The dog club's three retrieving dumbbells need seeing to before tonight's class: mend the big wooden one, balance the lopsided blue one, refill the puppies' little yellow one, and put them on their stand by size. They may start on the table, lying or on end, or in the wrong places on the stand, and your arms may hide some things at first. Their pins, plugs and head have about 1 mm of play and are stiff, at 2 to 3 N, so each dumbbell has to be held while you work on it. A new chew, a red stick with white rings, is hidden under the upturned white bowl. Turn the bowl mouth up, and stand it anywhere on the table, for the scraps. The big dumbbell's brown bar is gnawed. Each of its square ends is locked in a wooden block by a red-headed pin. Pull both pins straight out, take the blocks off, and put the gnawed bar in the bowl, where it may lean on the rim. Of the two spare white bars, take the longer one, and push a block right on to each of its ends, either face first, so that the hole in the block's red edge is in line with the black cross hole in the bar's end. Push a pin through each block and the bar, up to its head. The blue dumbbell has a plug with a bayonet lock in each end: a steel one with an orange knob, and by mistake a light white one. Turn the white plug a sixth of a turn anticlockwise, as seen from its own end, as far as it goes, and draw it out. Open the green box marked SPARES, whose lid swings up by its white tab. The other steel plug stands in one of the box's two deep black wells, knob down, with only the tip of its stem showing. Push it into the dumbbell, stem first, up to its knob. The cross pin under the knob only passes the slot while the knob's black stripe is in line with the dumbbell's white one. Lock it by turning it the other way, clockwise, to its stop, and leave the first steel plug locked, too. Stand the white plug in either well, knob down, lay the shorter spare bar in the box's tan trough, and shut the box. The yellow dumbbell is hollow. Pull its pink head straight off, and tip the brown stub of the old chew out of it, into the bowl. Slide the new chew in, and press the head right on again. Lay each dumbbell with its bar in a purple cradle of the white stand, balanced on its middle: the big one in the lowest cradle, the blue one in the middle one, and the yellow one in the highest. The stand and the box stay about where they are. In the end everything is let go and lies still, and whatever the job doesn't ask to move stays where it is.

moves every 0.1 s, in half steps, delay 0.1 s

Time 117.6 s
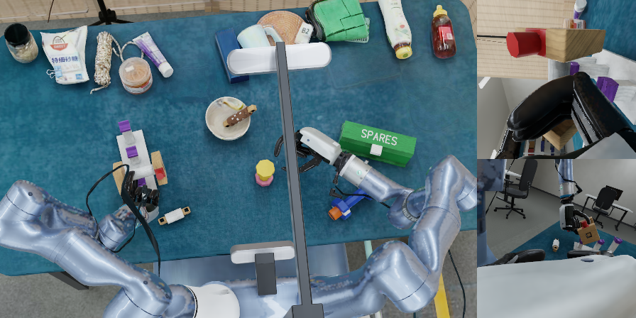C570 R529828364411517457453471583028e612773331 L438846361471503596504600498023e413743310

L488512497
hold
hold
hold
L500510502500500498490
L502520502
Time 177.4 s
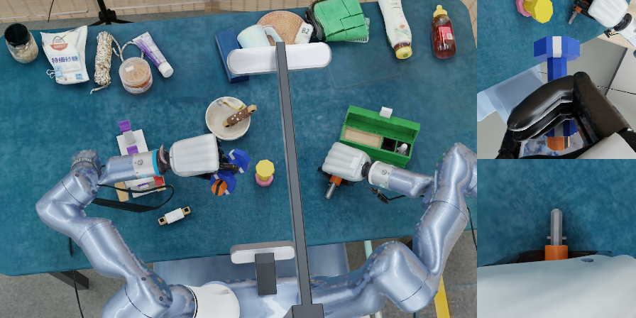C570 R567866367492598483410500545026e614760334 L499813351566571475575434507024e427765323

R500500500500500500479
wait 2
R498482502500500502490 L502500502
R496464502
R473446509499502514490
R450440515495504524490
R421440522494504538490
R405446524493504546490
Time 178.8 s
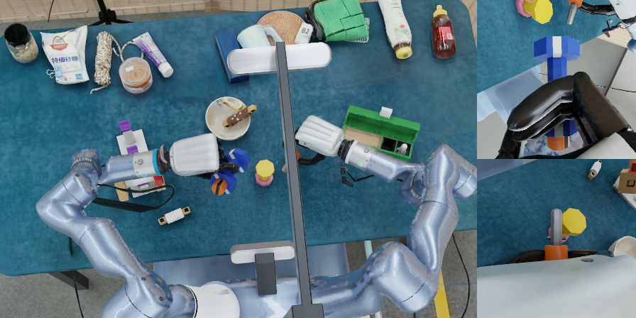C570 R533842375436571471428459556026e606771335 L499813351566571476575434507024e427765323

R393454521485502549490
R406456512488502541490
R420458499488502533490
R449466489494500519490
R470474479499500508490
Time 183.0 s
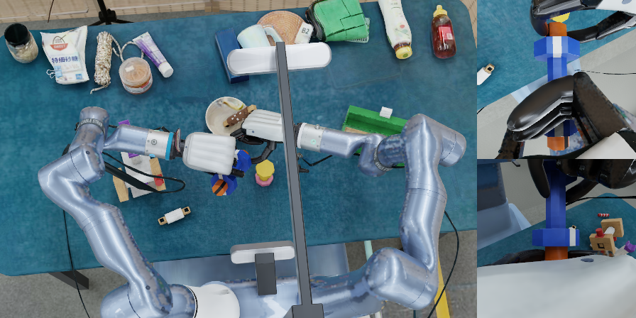C570 R506823365449559437416483552026e593747344 L499813351528593477591467477024e435744329

R500496502492484477490 L500500504514516524490
R498496502497490488490 L500500504509510513490
R498498502502496496490 L498502504503504506490
hold
hold
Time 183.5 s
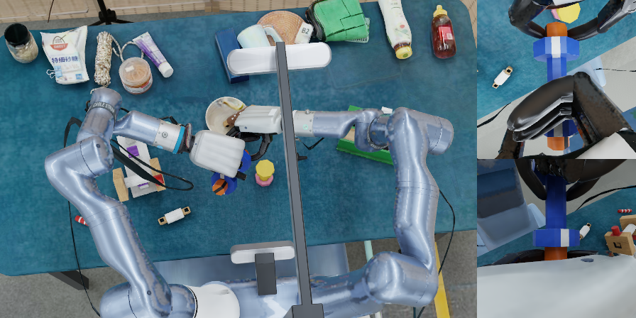C570 R506823365460562432411494546026e586740345 L499813351517597481592478469024e440737330

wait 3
R498500498500498500523
R498500498500498500523
R500498498500500500518
R502502502500500500506
R502504502
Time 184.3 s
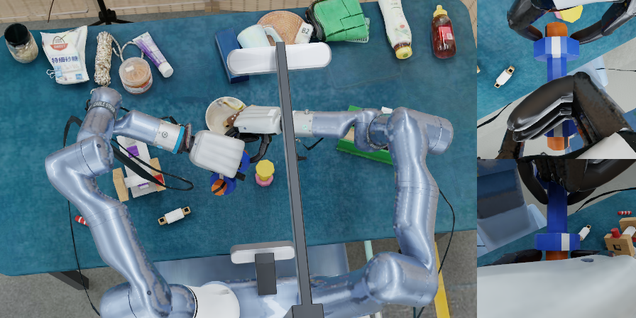C570 R506822365461562432411493545037e586740345 L499813351516597482592479468024e440737330

R502504502
R504504502
R515484512
R528464523
R557452532
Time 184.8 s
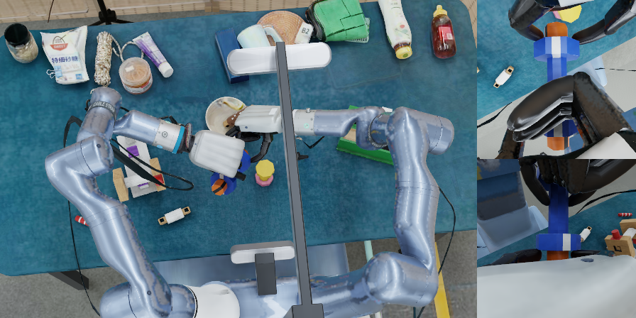C570 R508818366461560431411493545038e588738344 L499813352516597482592479468024e440737330

R581452533
R607468530 L496500498496498500490
R620478527502504496500 L492498499494496501490
R622482523502504496500 L472500503479482508490
R620480523 L455502507466470515490
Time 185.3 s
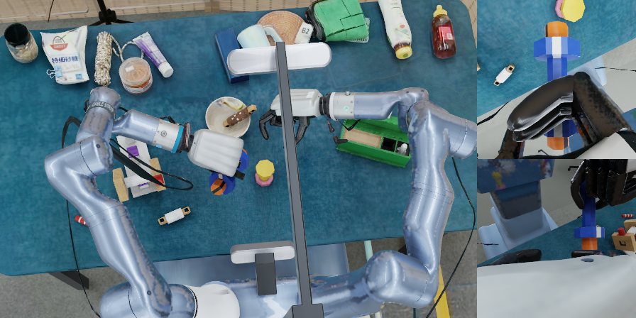C570 R531808370460560431411492544038e596732340 L497813352515596475595479475024e439737330

R605480515510502497500 L442506514458462520490
R588480509519502496500 L438506516452456521490
R549476493538502500500 L468518521449454523490
R520474480556502502500 L502532522449456523490
R497468468554502504500 L548546525450458521490
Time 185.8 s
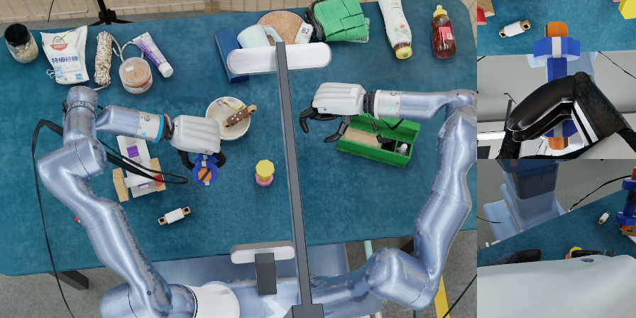C570 R547802369461578451410480538038e606727334 L487817356514578439598498521024e440736330

R493470469550504503500 L571556528450458521490
R460490476530504501500 L570550522460466518490
R432508481512504501500 L554542518468472517490
R405522484 L529522509483486508490
R395530487 L510508501
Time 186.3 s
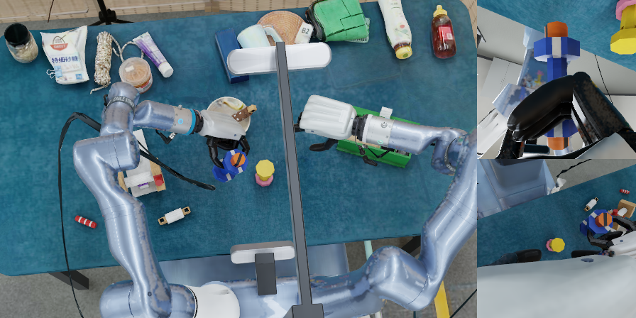C570 R534800364459587474411468532038e609721328 L500827361524558422587523544024e451740334

R391532486
R391534484
R409530484
R425526484
R462518494
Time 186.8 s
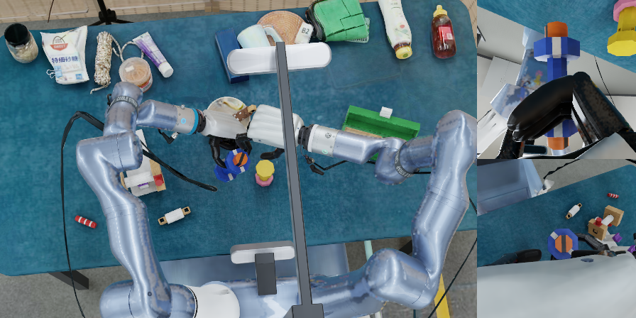C570 R509806361459587474411468533038e602727336 L501827361524558422587523544024e452740335

R488510495
R504508502
R504508502
R504508502
R504508502
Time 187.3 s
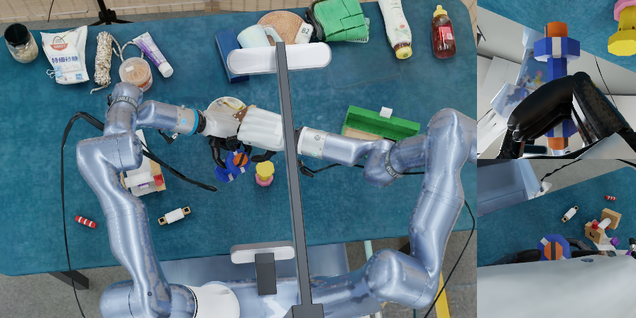C570 R507806360459587473411468533038e600729338 L501827361524558422587523544024e452741335

R504504504
R504504504
hold
hold
hold
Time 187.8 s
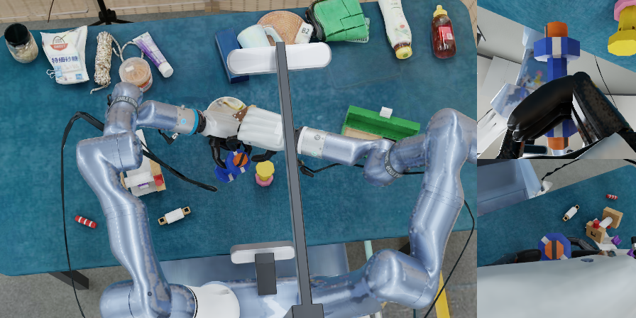C570 R507807361459587473411468533038e599729338 L501827361524558422587523544024e452741335

R498512498502498500500
R496522496504496498500
R498518496
R498516498502498500500
R498518500
R498518498502498500500
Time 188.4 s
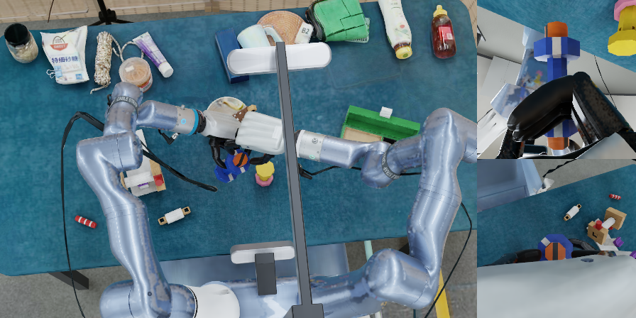C570 R506811360460588474410468530038e599733340 L501827361524558422587523544024e452741335

R498514500
R498510500
R498512500
R498514502
R498512502
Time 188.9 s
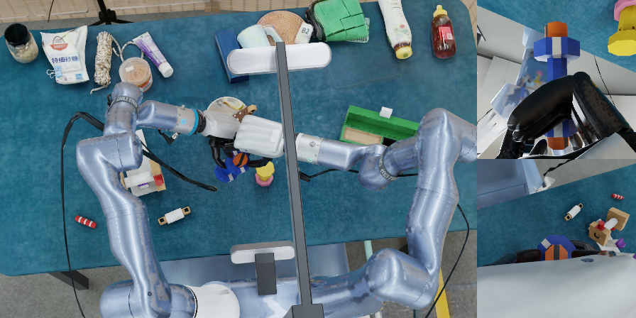C570 R505814359460588474410467529038e598736341 L501827361524558422587523544024e452741335

R500506502
hold
hold
hold
R502502502502500500460
R502502502502500500460
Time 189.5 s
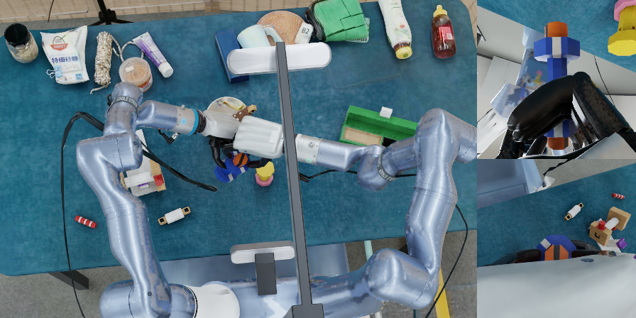C570 R505815360460588475410467528026e598737341 L501827361524558422587523544024e451740334

R502500500500500500479
R502500500500500500479
R502500500500500500479
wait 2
R500500500496512500490 L500500502504488500490
R500500500492524501490 L500500502508476499490
R500498498488530503490 L498498500508472499490
R500498498487530505490 L498498500508470497490
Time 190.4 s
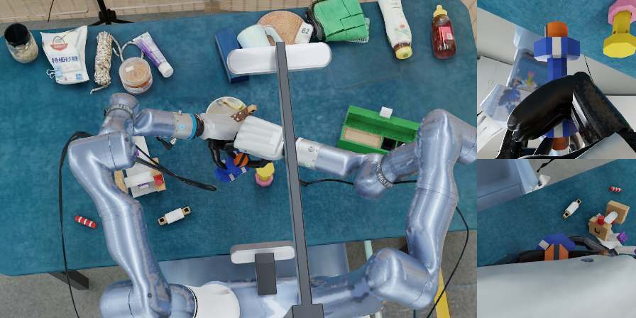C570 R506815360457587478415468541026e599738341 L501828361534561429581519556024e449735333

R498498498492516503490 L498498500504482498490
R498498500496506502490 L498498502498492500490
R498498504 L499496506
R498498502 L500498504
L498498504
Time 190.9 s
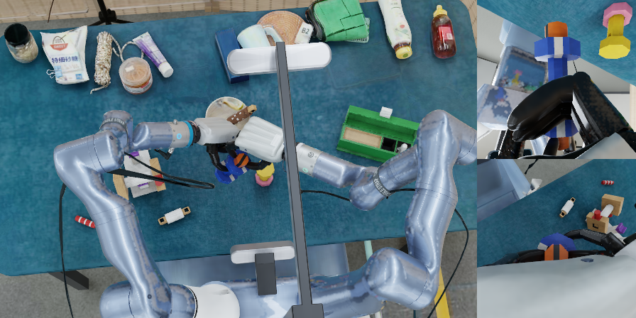C570 R506815360454586478418469549026e599739342 L501828361540561432576518562024e445732331

L500498504
L500498504
L500498504
L500498504
L500498504
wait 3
R500498498500500502523
R500500498500500502523
R500500498500498500518
R500502498500498498505
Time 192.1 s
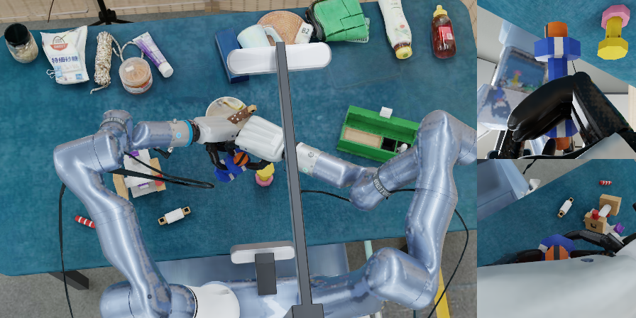C570 R505815360453586478419468549037e599739341 L500828361541562433576518563024e445732331

hold
hold
hold
R512472497
R521442494
R514454498
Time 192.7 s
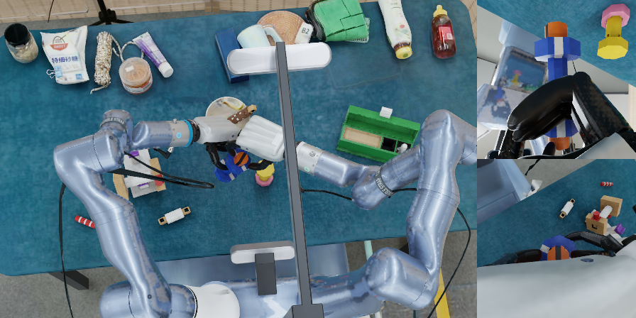C570 R507809359454586478418469549037e600736340 L501828361541562433576518562024e445731330

R506486501
L492498499502498502490
L484498500503496506490
L449494509512484519490
L420490514519476528490
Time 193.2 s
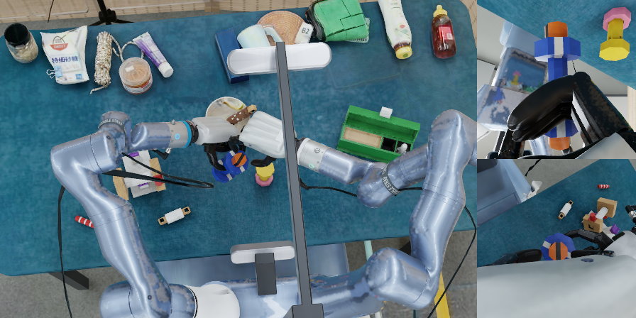C570 R508807359454586478418468548037e601732338 L496827361539567437573520566024e443727327

L395484519522466537490
L387484518524462539490
L382484516524458539490
L384484514522456537490
L390486514522454537490
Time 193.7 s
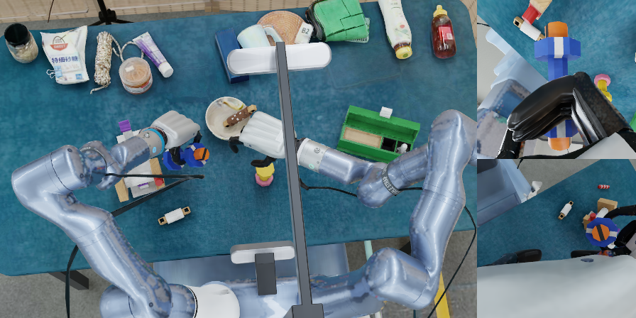C570 R508807359454586478418469548037e601732338 L468824365524591465544522587024e440713317

L391488519526456539490
L414506519526458537490
L438522518524462537490
L458534518524466539490
L464538520524468539490
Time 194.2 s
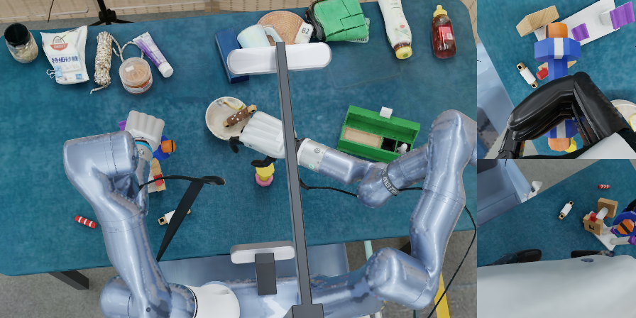C570 R508807359454586478418469548037e601732338 L449826370498600492505508600024e460719326

L472542519524470539490e604622547
L472542519524470537490
L472544515522468537490
L470542515522468537490
L477536512519472530490
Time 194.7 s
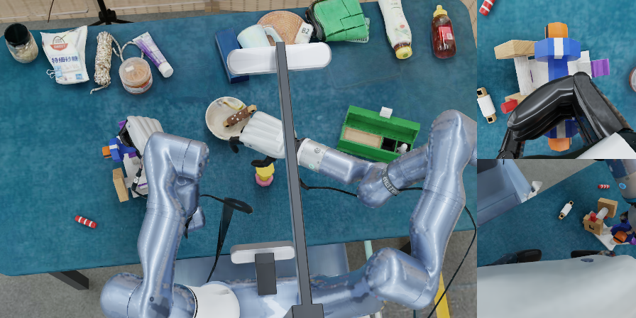C570 R508807359454586478418469548037e601732338 L442836377464593509479483596024e482747334

L477532506516476524490
L486518501509488513490
L494508495
L496500500
hold
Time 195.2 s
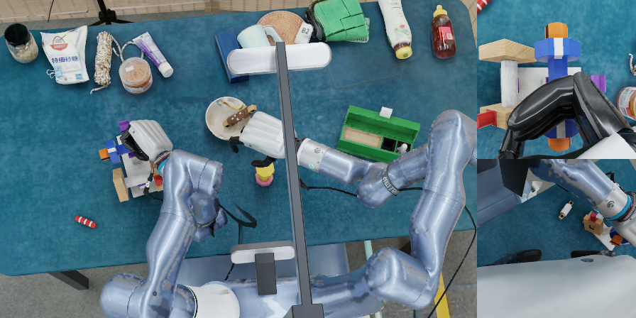C570 R508807359454586478418469548037e601732338 L439840377454588511472474592024e487760332

L496500500
L496500500
L496500500
L496502498
L496502498
L496500500
L496500500
L496500500
hold
L496506500488498497490
L496512500477498493490
L502516502471500489490
L504520502469500487490
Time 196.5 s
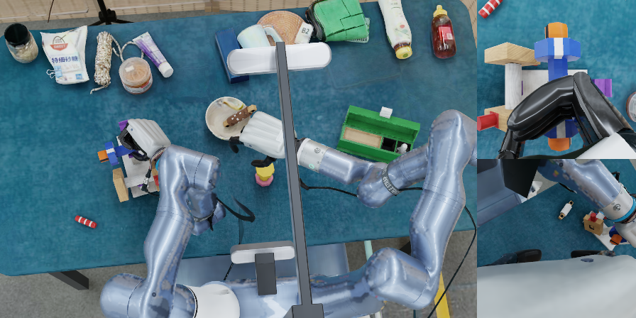C570 R508807359454586478418469548037e601732338 L439843377457590497470489595024e484756334

L504512504483500490490
L502510502494500495490
L500516498494500497490
L500518500
L500514500
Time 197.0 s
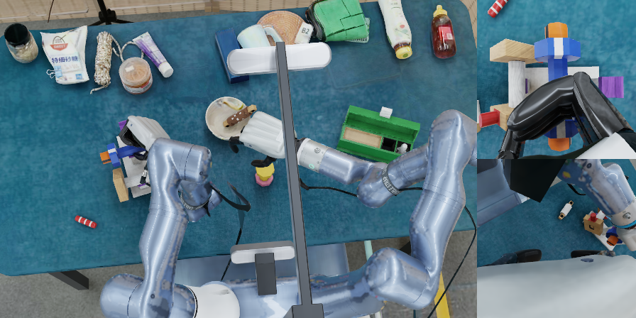C570 R508807359454586478418469548037e601732338 L439846377462592489470499595024e481751335

L500512500
L500514500
L500510500
L498506498
L498506496
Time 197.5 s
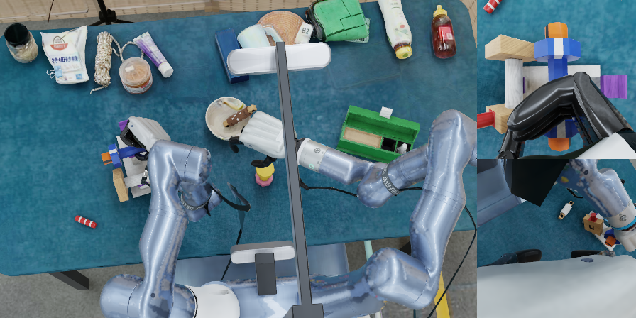C570 R508807359454586478418469548037e601732338 L439847378462592489470499595024e481753335

L498506496
L498504496
L500504496
L500504496
L500504496
L498504496
L498504496
L500504496
L500504496
L500504496
R500500500500500500540 L498502498498500500520
R500500500500500500540 L498500500500500500520
R500500500500500500540 L500500500500500500516
R500498500500500500526 L500500500500500500505
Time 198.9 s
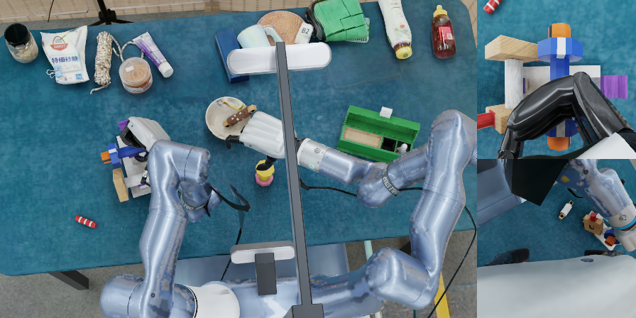C570 R508807359454586478418469548084e602732338 L439847378462592489470499595031e481753335

R500500500500500500513
R498500500500500502505
R503528488515488496500 L500502498
R506556479527476489500 L500506496498500500500
R512592465540462482500 L500506496
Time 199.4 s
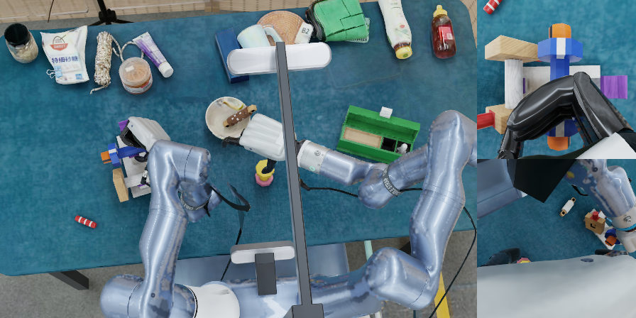C570 R509813357459590484413467538095e601737340 L439847378461592489470499595031e481753335

R512608459553454477500 L500504498
R503616454551454477500 L500504498
R489610455546456481500 L500504498
R465604454542460482500 L500504498
R445602450538464484500 L500504498
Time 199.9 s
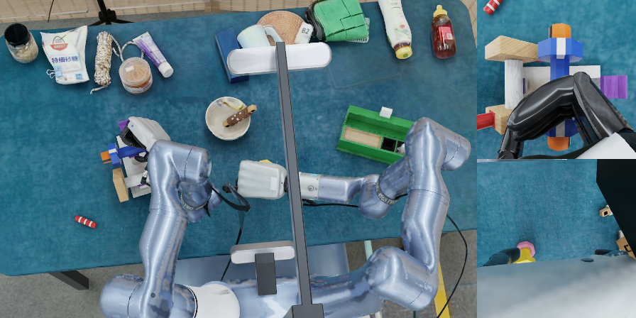C570 R508840348478596517403480487095e594755344 L439848378461592489470499595031e481753335

R431594446536464486500 L500504498
R427594448534466485500
R414572457525474489500
R402552461517482492500
R386522472508490497500
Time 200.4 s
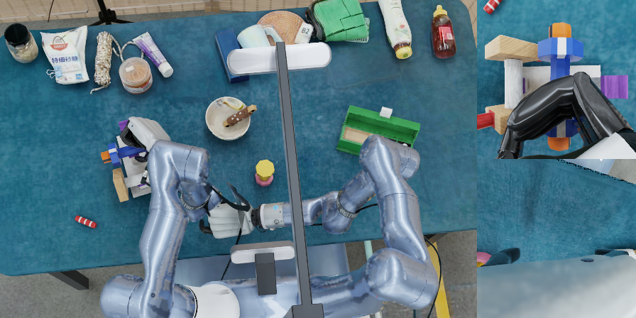C570 R489860339483591538408499460095e576772344 L439848378462592489470499595032e481753335

R378506475
R389496482
R411498483
R453500489 L508490501
R483500494 L516480504
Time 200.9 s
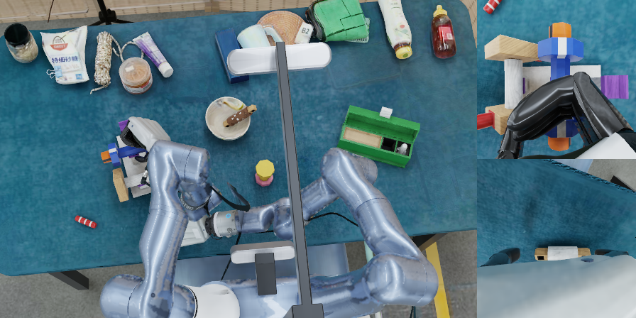C570 R467861335482590539409500459095e561777340 L439848377461591488470500595032e481750335

R496502498 L531452511
R496500496 L538428520502502498500
R496500496 L506414519503506492500
R498498496 L467410511503508488500
R498498496 L431408505503508488500
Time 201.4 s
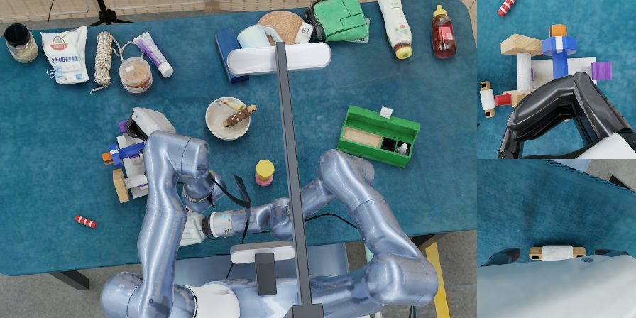C570 R467861335483591538409500459095e560777340 L441832378465593488473503596032e476736332

R498498496 L417410501503510486500e385396470
L426438498501510486500e385422466
L447462502504510484500
L493520505502514482500
L521560508502514482500
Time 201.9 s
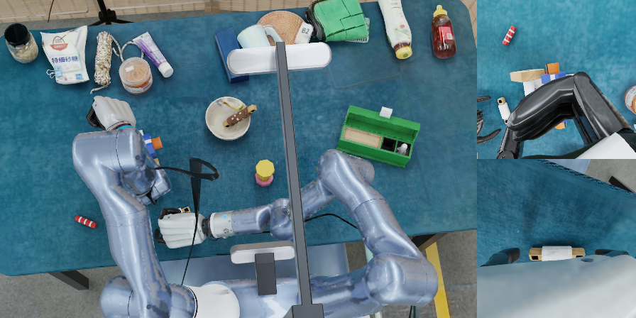C570 R467861335483591538409500459095e560777340 L427822378478597492482504598032e455721328

L540576506500516484500
L533564510501512486500
L517532508501506494500
L505504507
L501492508
